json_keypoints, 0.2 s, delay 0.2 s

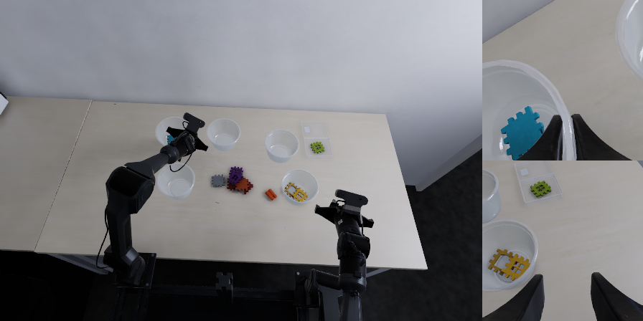R 226 -340 217, 74 -13 -66, -17 -99 0, 36. L 499 204 108, 66 15 -74, -21 -91 -36, 7. Camera -129 -45 1052, 50 3 -87, 10 -99 2
{"right": {"points": [137.0, -324.9, 296.3, 230.4, -312.5, 216.9, 220.7, -368.0, 216.8]}, "left": {"points": [420.5, 186.7, 196.4, 496.3, 191.9, 102.5, 501.9, 216.7, 112.5]}}

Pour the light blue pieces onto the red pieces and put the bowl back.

{"right": {"points": [137.0, -324.9, 296.3, 230.4, -312.3, 216.8, 220.7, -368.3, 216.8]}, "left": {"points": [419.5, 187.0, 202.4, 496.3, 193.6, 109.6, 501.2, 216.5, 118.7]}}
